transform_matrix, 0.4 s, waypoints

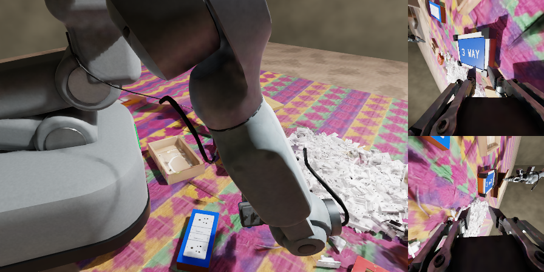R 344 -326 170, 37 77 -51, 4 54 84, 44. L 454 178 142, -6 -67 -74, 7 74 -67, 26. Camera -5 -793 663, 28 81 -51, 95 -32 0
right matrix: -0.929 0.038 0.368 0.344 0.330 0.539 0.775 -0.326 -0.169 0.841 -0.514 0.170; gripper: 0.044
left matrix: -0.995 0.073 -0.064 0.454 0.097 0.736 -0.670 0.178 -0.002 -0.673 -0.740 0.142; gripper: 0.026

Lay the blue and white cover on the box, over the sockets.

left matrix: -0.994 0.073 -0.076 0.449 0.106 0.734 -0.671 0.174 0.007 -0.675 -0.738 0.142
